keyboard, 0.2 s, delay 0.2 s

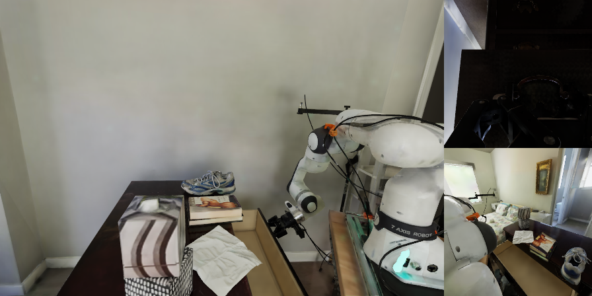R 278 745 1016, -83 54 -10, 11 0 -99, 71. Camera 507, 1 26 96, 100 -5 0

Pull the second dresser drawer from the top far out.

> d11 r8 w1 z17
